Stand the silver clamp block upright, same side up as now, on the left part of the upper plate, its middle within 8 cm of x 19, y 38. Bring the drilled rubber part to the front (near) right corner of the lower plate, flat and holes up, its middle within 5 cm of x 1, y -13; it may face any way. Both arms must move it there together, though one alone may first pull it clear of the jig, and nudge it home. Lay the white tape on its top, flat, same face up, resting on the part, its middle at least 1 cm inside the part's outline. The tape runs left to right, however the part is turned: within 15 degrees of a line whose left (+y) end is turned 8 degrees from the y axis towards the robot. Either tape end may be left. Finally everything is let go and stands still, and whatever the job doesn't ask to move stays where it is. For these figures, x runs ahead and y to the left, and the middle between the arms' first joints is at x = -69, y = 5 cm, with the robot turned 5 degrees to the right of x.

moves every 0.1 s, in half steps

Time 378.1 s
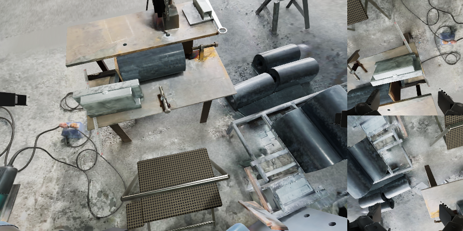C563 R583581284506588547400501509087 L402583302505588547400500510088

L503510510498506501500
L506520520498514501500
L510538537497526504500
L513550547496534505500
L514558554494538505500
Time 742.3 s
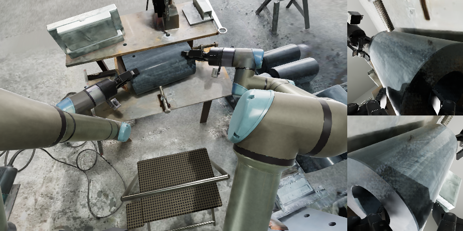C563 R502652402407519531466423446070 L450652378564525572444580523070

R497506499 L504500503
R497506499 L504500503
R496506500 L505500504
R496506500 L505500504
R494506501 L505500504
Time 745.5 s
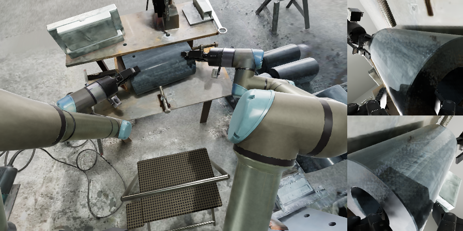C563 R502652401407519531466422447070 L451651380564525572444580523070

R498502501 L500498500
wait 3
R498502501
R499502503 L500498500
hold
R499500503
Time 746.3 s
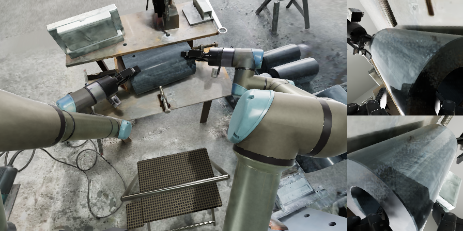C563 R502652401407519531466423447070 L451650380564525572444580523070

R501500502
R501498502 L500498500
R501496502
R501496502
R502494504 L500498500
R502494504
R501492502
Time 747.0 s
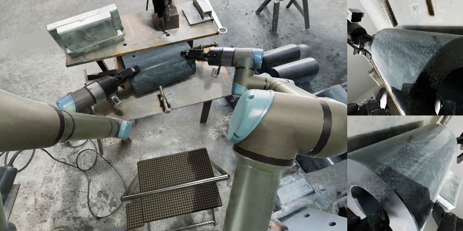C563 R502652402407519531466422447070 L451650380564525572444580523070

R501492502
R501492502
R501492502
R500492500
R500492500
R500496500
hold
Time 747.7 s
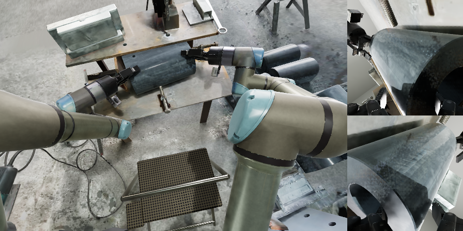C563 R502651402407519531466422447070 L451650380565525572444580523070

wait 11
L499498498
R500500500 L500498500
R500498500 L500496500
hold
R500496500
R500496500
R500496500
R500496500 L500496500
R500496500 L500496500
R500496500 L500496500
R500496500 L500496500
R500496500 L500496500
R500496500 L500494500
R501494502 L501494502
R501494502 L501494502
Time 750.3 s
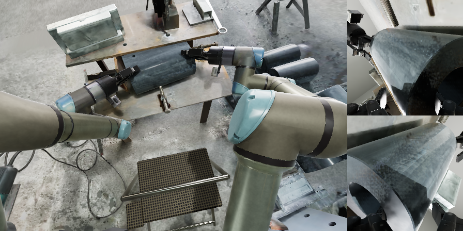C563 R502650402407520531466422447070 L451650380565525572444580522071

R500494500 L501496502
R500494500 L501496502
R500494500 L501496502
R500496500
R500496500
hold
hold
hold
hold
hold
hold
hold
R500498500
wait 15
L501494502
R498496501 L501492502
R498496501 L501492502
R500494500 L501492502
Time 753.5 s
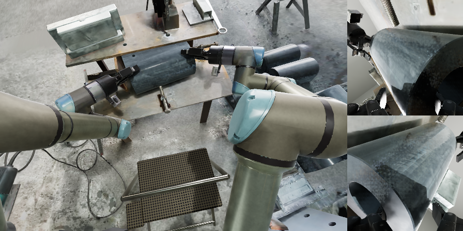C563 R502650402407520531466422447070 L451649380564525572444580522071

R500496500 L501494502
R500496500 L500494500
L500496500
L500496500
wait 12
R500498500
R500496500
R500496500
R502496499
R502496499
R502496499
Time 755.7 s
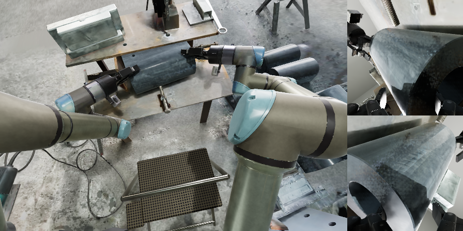C563 R502649402407520531466422447070 L451649380564525572444580522071

hold
R502498499
R501498497
R501498497
hold
R502498499
hold
R501498497
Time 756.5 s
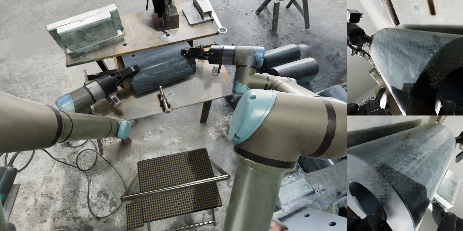C563 R502649401407520531466422447070 L451649380564525572444580522071

hold
hold
hold
R502498499
hold
R501498497
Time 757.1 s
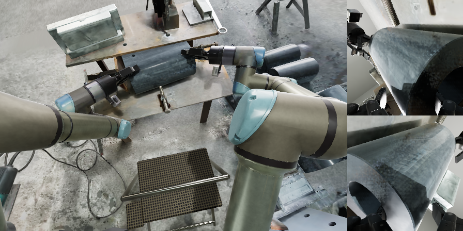C563 R502649401407520531466422447070 L451649380564525572444580522071

hold
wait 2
R502498499
hold
R501498497
hold
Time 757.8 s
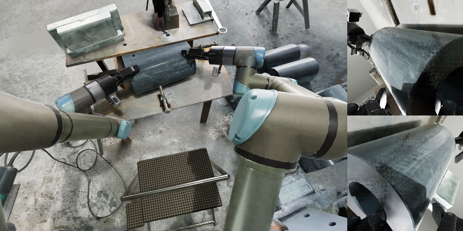C563 R502649401407520531466422447070 L451649380564525572444580522071

hold
R502498499
hold
R501498497
hold
hold
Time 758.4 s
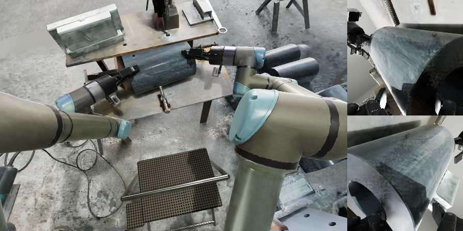C563 R502649400407520531466422447070 L451649380564525572444580522071

R502500499
hold
R501500497
hold
R501498497
R502500499
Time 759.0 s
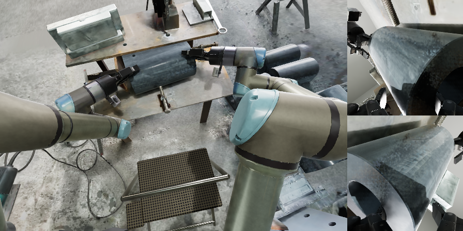C563 R503649400407519531466422447070 L451649380564525572444580522071

hold
hold
R502500499
hold
hold
R501500497
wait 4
R502500499
hold
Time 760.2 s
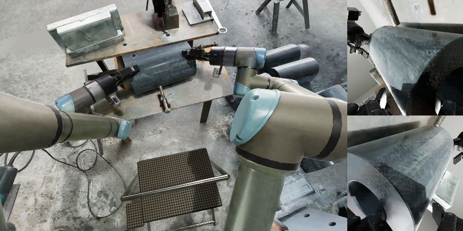C563 R503649399407519531466422447070 L451649380565525572444580522071

R501500497
hold
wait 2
R500502500
R501502497
hold
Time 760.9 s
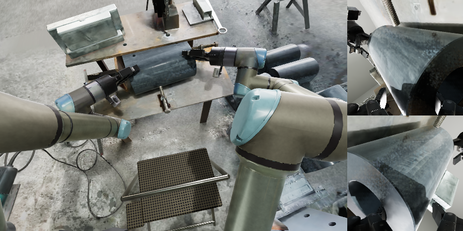C563 R503649399407519531466422447070 L451649380565525572444580522071

hold
hold
hold
R499502498
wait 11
R500500500
R500498500
hold
R502496499 L501500502
R502496499
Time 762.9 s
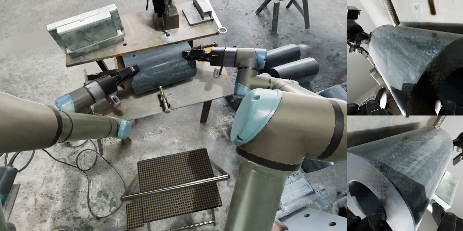C563 R503649398407519531466422447070 L451649380564525572444580523071

R502496499
R502496499
R504496498
R504498498
hold
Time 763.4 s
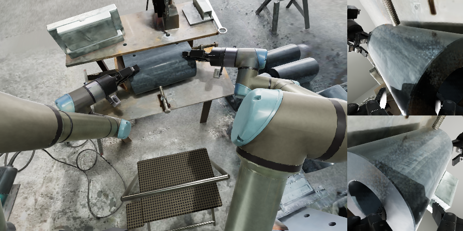C563 R503649398407520531466422447070 L451649380564525572444580523071

hold
R504498498
R504498498
R504498498 L503500501
hold
R502498499 L502500504
R502498499
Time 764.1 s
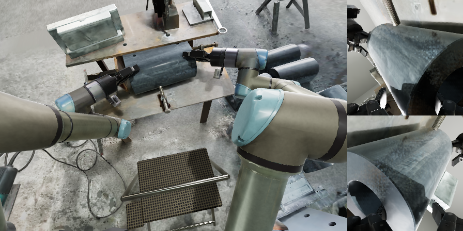C563 R504649398407520531466422447070 L451649380565525572444580523071

hold
R502500499
R501498497
R501498497
R502498499
